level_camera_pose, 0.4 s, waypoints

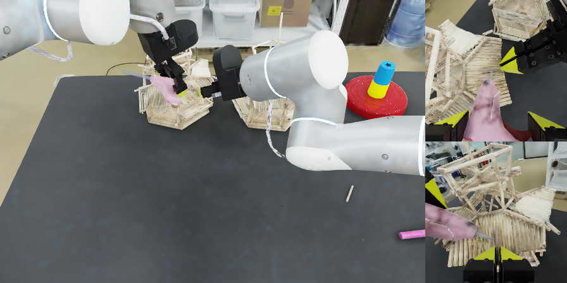R -35 577 680, -63 61 49, 74 27 61, 3. L -105 527 652, 11 99 11, 56 3 -83, 66. Camera 690, -1 74 67, 100 2 0
R491644420437561549574527561003 L474632413511599511556503417066

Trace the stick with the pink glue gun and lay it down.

R491644420437561549574527561000 L474632412512599510553502415024
